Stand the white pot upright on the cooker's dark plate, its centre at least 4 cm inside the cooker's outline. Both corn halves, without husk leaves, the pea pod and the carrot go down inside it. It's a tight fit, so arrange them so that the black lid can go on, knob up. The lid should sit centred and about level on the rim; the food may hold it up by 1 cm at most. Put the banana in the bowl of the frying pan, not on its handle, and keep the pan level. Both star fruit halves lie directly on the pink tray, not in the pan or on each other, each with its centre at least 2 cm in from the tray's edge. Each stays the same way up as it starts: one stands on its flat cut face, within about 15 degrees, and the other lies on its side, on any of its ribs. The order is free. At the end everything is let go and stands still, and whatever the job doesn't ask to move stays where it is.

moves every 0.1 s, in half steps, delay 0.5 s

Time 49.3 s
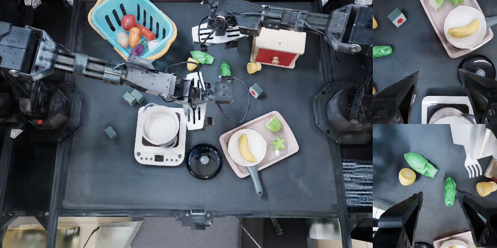C575 R526730369499599512599500511053 L517718317549587505508501400061

R511552480 L433468549500472503500
R506552497 L435472557501474501500
R504558501 L438474566501472501500
R504544504 L443478573501474501500
R506534503 L446480575501474501500
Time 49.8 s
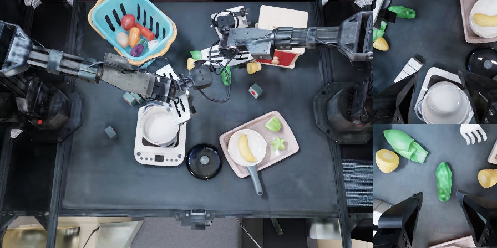C575 R531739359497599517599501511053 L501714324539590519538503408061

R504526501 L447482574500474500500
R504518501501500499460 L451484575499474501500
R506514500500500497460 L453486580499476501500
R507512501500500497460 L454488578500476503500
R506510500500500497471 L455490580501478501500
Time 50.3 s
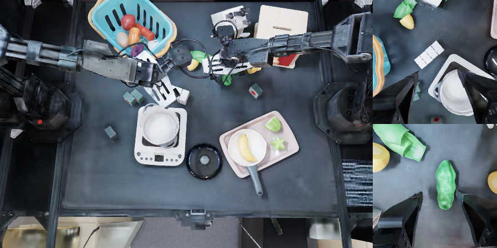C575 R531747359496598517599502513053 L489712335531592524553504416061

R507510501500500497471 L457492578503478503500
R506510500500500497471 L457490578501478501500
R506510500 L455488580501478504500
R506510500 L455490580501478504500
R506510500 L457488578500478503500
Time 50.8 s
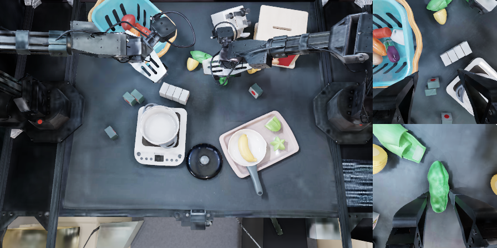C575 R531749359496598517599502513030 L479711350522593528568505427061

R503492497 L461488580501478501500
R497474494 L461488580501478501500
R491458492 L463492581503474503500
R483444489 L463498581501472504500
R486458489 L468516572503480503500
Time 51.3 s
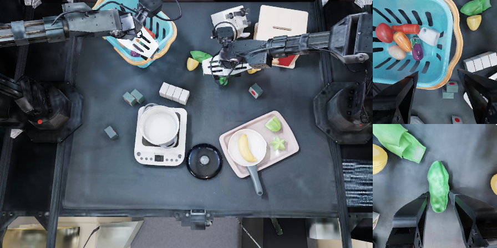C575 R531749359496598517599502513030 L468712367512595530580508441061

R489474492 L474532564504488501500
R491488494 L485544544504496499500
R493490496 L492550523
R491490494 L496546513
R491490494 L497530509
